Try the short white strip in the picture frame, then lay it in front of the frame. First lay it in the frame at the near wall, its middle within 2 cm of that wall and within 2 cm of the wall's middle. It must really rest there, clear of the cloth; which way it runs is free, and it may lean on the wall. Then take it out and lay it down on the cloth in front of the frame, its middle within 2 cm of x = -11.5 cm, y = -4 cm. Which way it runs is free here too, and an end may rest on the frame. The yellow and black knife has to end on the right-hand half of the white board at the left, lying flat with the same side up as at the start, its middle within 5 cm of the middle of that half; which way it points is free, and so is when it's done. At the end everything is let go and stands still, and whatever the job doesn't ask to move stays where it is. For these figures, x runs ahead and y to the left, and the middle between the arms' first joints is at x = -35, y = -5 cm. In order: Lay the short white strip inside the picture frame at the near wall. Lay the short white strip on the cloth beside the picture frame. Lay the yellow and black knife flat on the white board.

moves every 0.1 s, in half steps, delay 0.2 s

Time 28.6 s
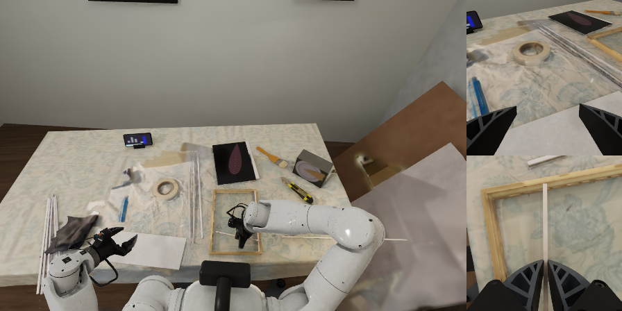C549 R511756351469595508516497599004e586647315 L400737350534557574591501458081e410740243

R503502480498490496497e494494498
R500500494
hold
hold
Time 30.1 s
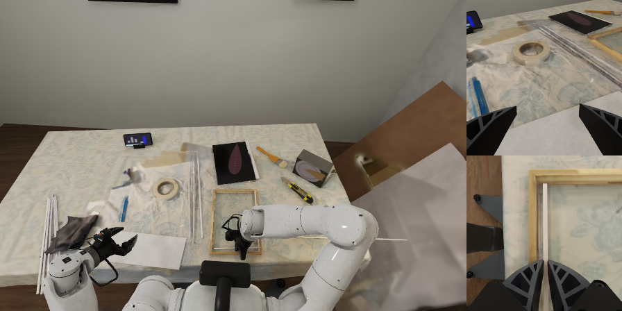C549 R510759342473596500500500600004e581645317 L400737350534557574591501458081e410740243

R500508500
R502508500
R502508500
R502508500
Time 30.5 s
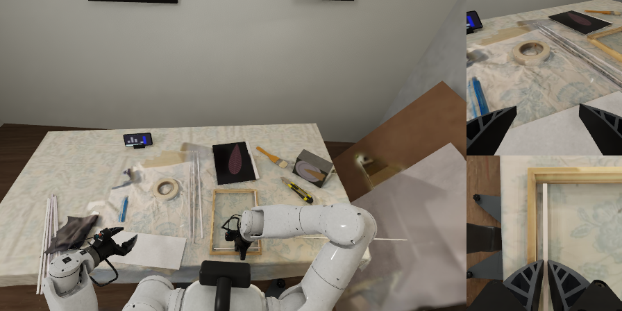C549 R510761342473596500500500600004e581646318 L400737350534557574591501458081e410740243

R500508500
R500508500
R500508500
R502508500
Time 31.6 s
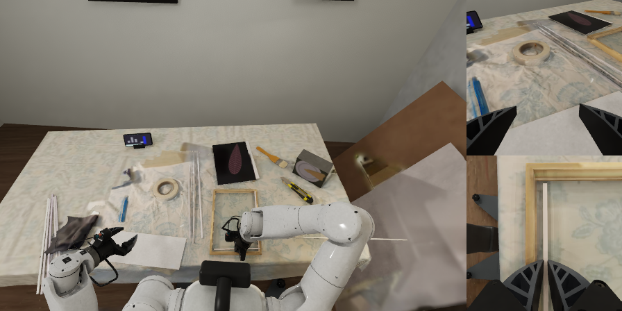C549 R510763342473596500500500600005e580647319 L400737350534557574591501458081e410740243

hold
hold
hold
hold
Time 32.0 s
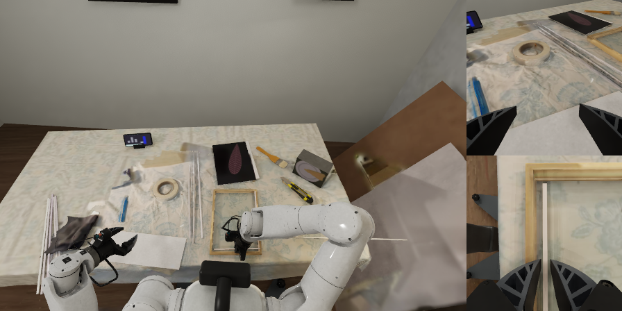C549 R510762342473596500500500600012e581646318 L400737350534557574591501458081e410740243

R500484500
R500468500
R496476502
R496492500
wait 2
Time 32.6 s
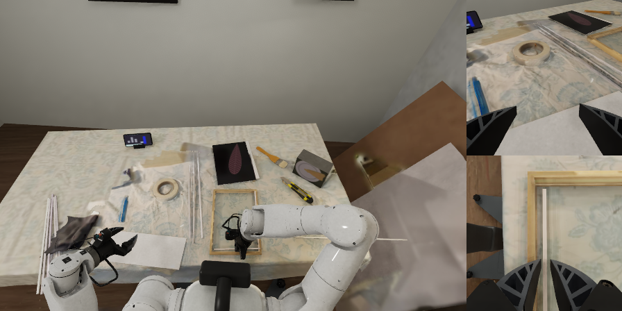C549 R510759342473596500500500600012e581645316 L400737350534557574591501458081e410740243

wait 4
R500504502
R500508500
R502510500
R502510500
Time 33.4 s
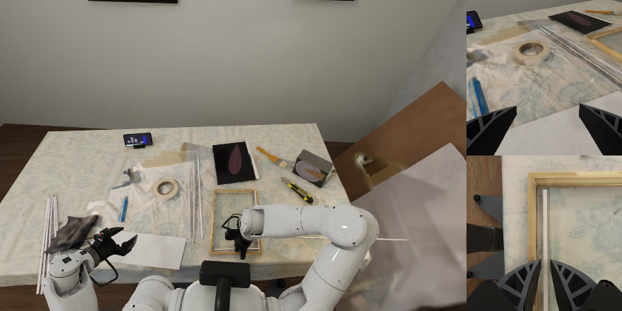C549 R510759342473596500501500600012e581645317 L400737350534557574591501458081e410740243

R502510500
R502510500
R502508500
R502508500
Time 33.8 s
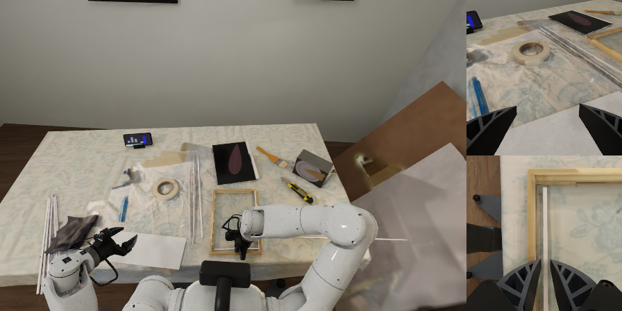C549 R510760342473596500501500600012e581646317 L400737350534557574591501458081e410740243

R502510500
R502510498
R500510498
R500510498
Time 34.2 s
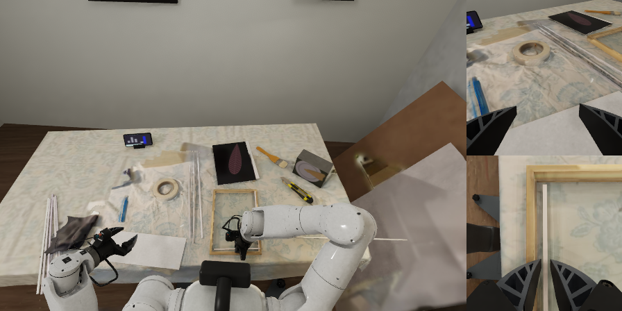C549 R511761342473596500501500600012e581646318 L400737350534557574591501458081e410740243

R502506498
R502504500
R500504500500500500489
R500502500500500500489
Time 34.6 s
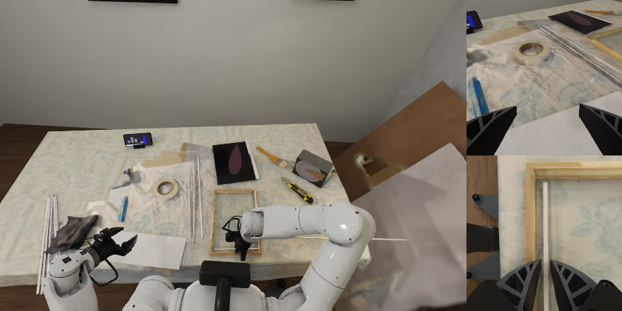C549 R511762342473596500501500600012e581647319 L400737350534557574591501458081e410740243

hold
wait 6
R500486500500498508497
R500472500499496516497
R496472496501498512497
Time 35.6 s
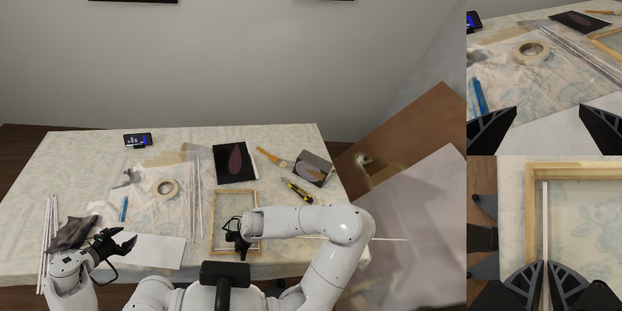C549 R510762342472596500500500600004e581647318 L400737350534557574591501458081e410740243

R492480490
R483490483
R481496481
R481500477
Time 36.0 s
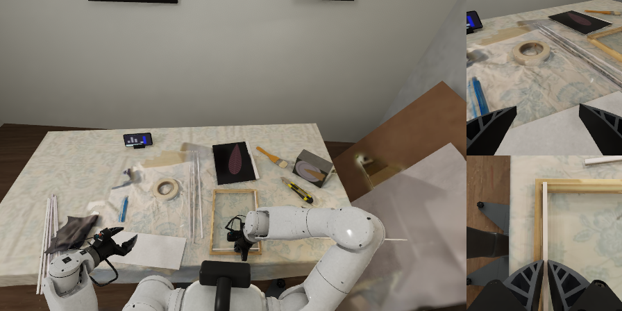C549 R509758340466594500499500600004e585646315 L400737350534557574591501458081e410740243

R481500479
R483500481
R485502483
R487502487
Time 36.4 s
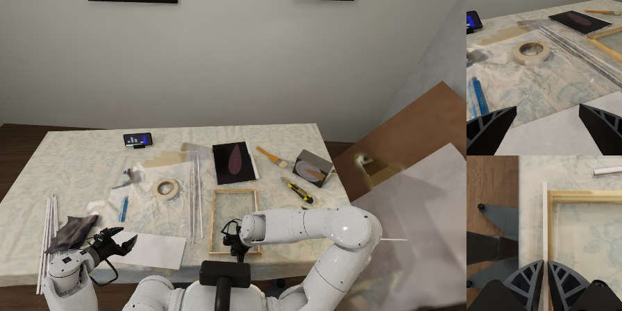C549 R506758336465594500499500600004e584646316 L400737350534557574591501458081e410740243

R489504489
R491506488
R491508488
R492506490
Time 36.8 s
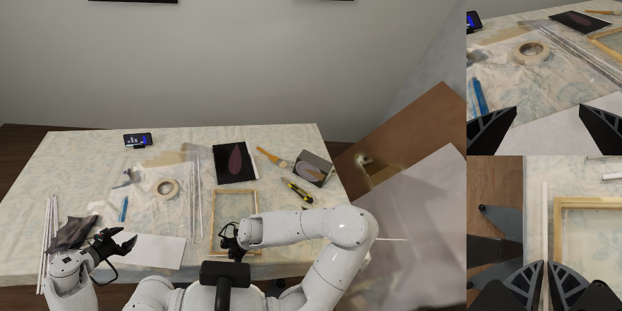C549 R503759334466594500499500600004e582646317 L400737350534557574591501458081e410740243

R494504494
R496506496
R498508498
R498508498
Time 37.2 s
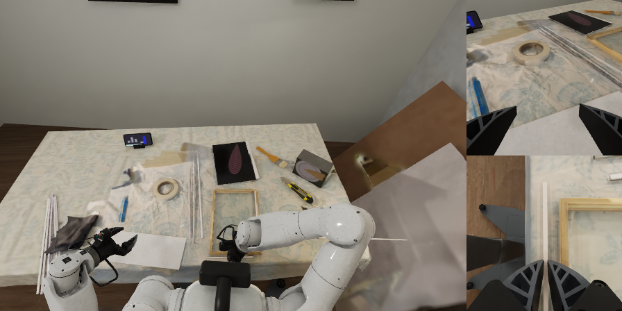C549 R502760332466594500499499600004e581647319 L400737350534557574591501458081e410740243

R500508500
R500508502
R500508502
R498506502
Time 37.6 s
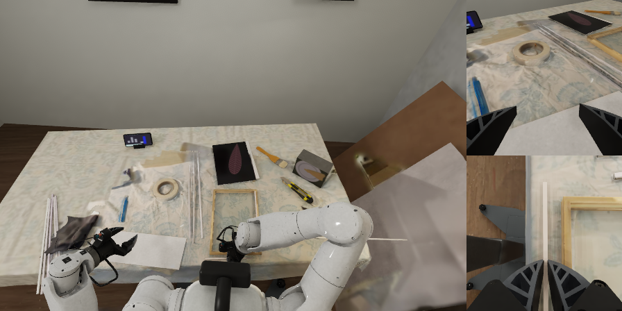C549 R502762332466594500498500600004e580647320 L400737350534557574591501458081e410740243

R500506502
R500506502
R500508502
R498508502
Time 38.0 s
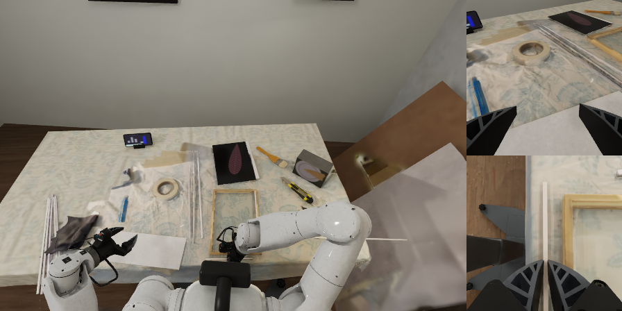C549 R502763332466594500498500600004e580648321 L400737350534557574591501458081e410740243

R498506502
R500506502
R500506504
R500504502
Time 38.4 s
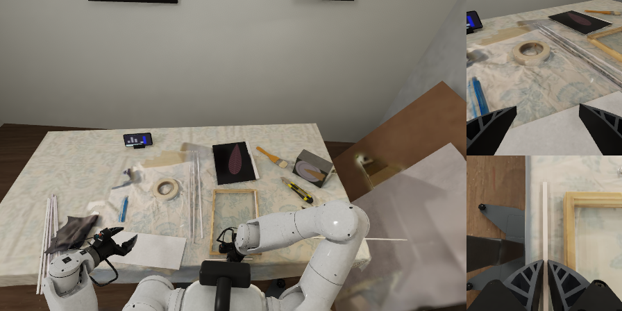C549 R502765332466594500498500600004e579649322 L400737350534557574591501458081e410740243

hold
hold
hold
hold
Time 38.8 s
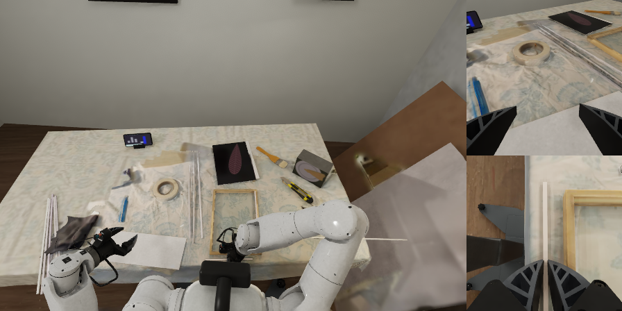C549 R502765332466594500498500600004e579649322 L400737350534557574591501458081e410740243

R500500502500500500514
R500500502500500500508
hold
hold
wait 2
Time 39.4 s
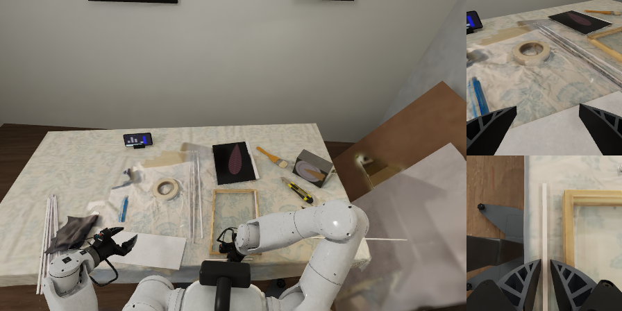C549 R502765332466594500499500600012e579649322 L400737350534557574591501458081e410740243

hold
R500474500
R500448500
R517432521502500502537
R538432538502500500537
R528458535502504500522
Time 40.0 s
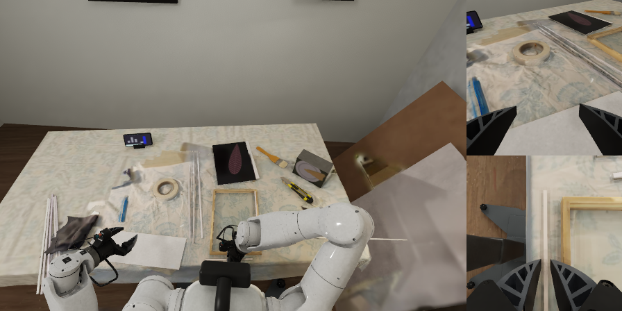C549 R503759332466594499498501600019e581646318 L400737350534557574591501458081e410740243

R507486516
hold
hold
hold
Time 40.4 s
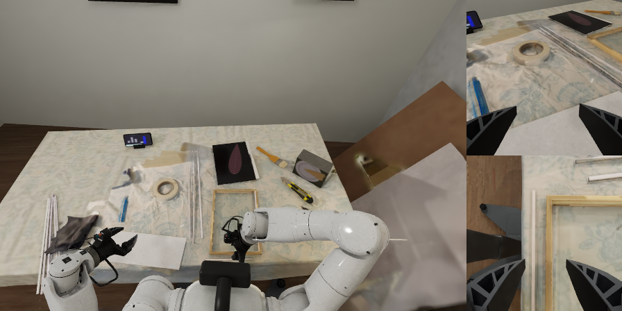C549 R507752337466594500499500600048e586644312 L400737350534557574591501458081e410740243

R500498508e504502498
R502494532500506504500e508506502
R503490562502514508500e512512503
R513488591503522512500e516518507
R526488615503528514500e520524509
R545490638503534512500e523530511
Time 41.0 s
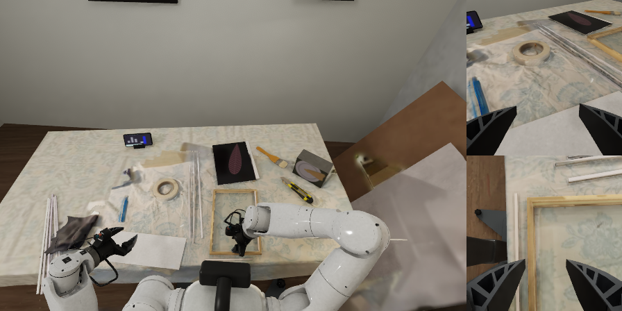C549 R508751346462593503506499600048e588646312 L400737350534557574591501458081e410740243

R567494649505536512500e525534513
R594498654505538512500e526536509
R622504648504540510500e526536509
R643510641506542506500e526538507
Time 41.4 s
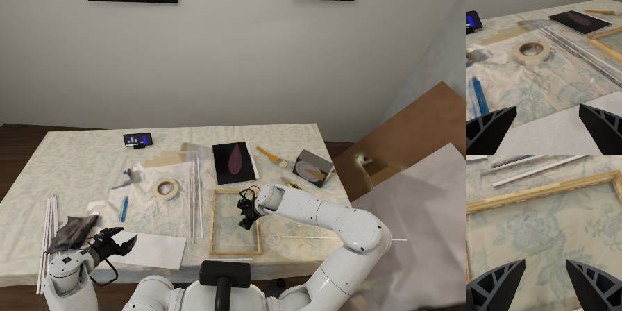C549 R518749374456589515529499596048e592652314 L400737350534557574591501458081e410740243

R662516624506542504500e526540505
R673518604506538502500e526538503
R678520583504536498500e522536501
R669520562504534496500e520534501
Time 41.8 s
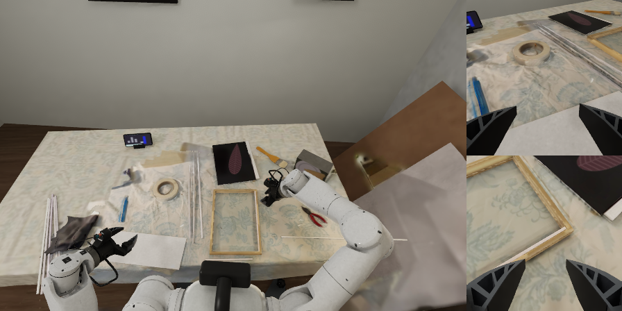C549 R553751404460586532558496582048e598660316 L400737350534557574591501458081e410740243

R654518542504528494500e518528499
R629516526502522494500e514524499
R597512515502516496500e510518500
R556506507502508498500e506510500
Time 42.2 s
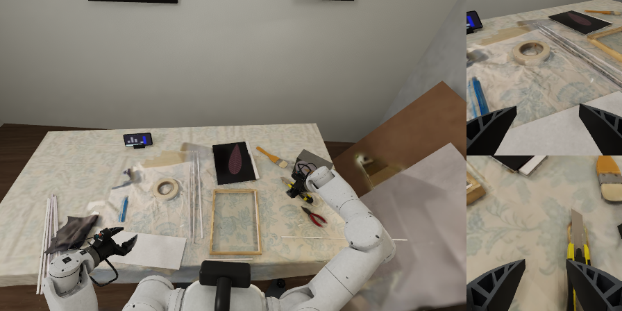C549 R582755413469586541572493569048e601665316 L400737350534557574591501458081e410740243

R522502501e502504500
R504500500
hold
hold
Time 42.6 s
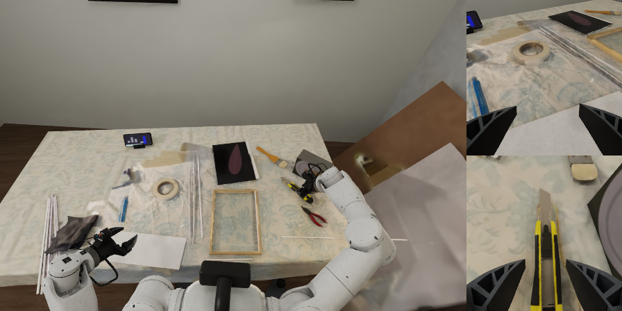C549 R592756414473586543575491565048e603668316 L400737350534557574591501458081e410740243

hold
R504512500
R508522500
R508522500
R506520502
R502526502
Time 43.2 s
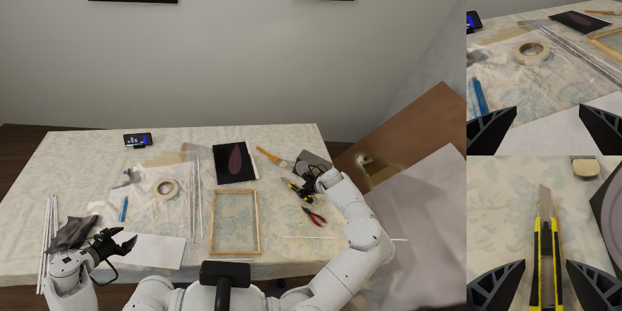C549 R592758414473586543575491565048e603669316 L400737350534557574591501458081e410740243

R500530500
R498518500
R498508502
R498504504
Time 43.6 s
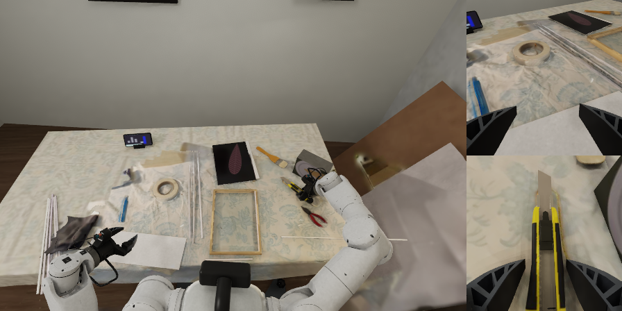C549 R593764414473586543575491565048e603671317 L400737350534557574591501458081e410740243

R498504502500500500460
R498500502500500500460
R496498504500500500467
R496498504500500500467
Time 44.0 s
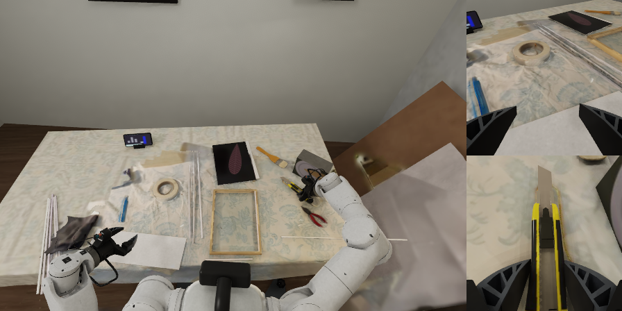C549 R593765414473586542575491565034e603672318 L400737350534557574591501458081e410740243

R496498502500500500467
R496470502
R496442502
R480432495
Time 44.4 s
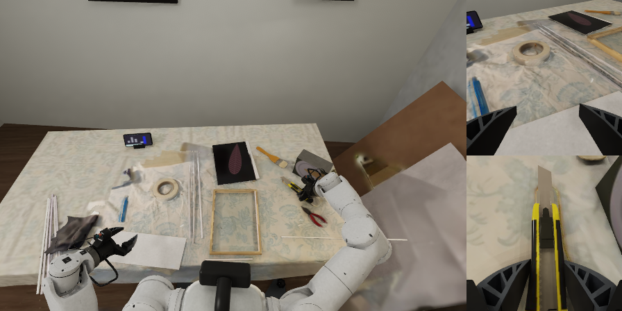C549 R593764414473587542575492565034e603671317 L400737350534557574591501458081e410740243

R461442482
R469468486
R488488499
hold
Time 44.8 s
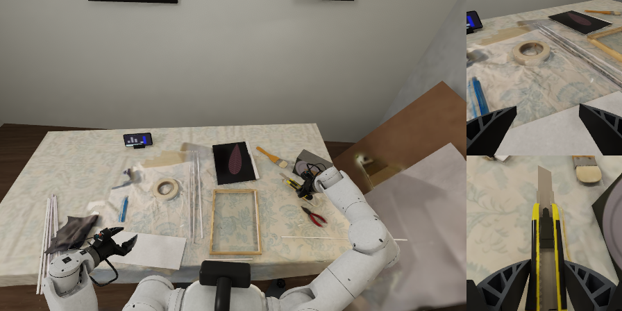C549 R588752412473586542575491565034e603665313 L400737350534557574591501458081e410740243

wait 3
R486494507502498500490e496496502
R443482525506494500490e483490515
R378468542510484498490e460482532
R312460547512476497490e436474549
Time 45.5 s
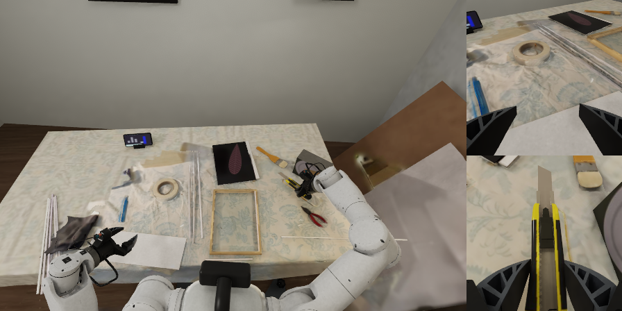C549 R586752413473586543575491565034e602664314 L400737350534557574591501458081e410740243

R255462536512470499490e417472558
R212472508510466500490e397474561
R180488466508462500490e381480560
R165508415502458500490e368486553
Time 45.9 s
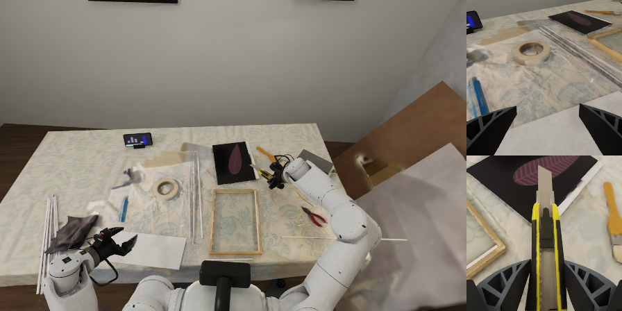C549 R538743422466582546562483577034e586659324 L400737350534557574591501458081e410740243

R300512430498472500490e419494530
R311522401498472500490e417500522
R266534351496468498490e387504524
R317530367492470498490e415504516
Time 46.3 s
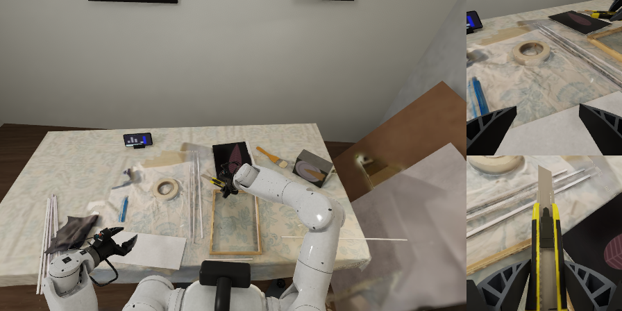C549 R493744410457581540546482587034e567657332 L400737350534557574591501458081e410740243

R355532361494474498490e420508508
R339542320492472496490e400514503
R326552258486462497490e386520498
R384542296490470495490e410518492
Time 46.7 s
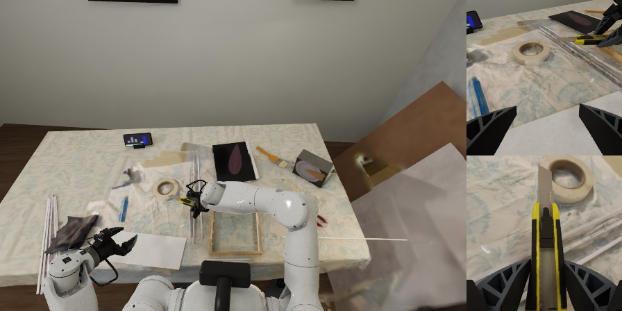C549 R455751381452583528529485594034e549658335 L400737350534557574591501458081e410740243

R426530341492476494490e433516491
R459518404494486498490e460510494
R484508463e484504497
R496502492
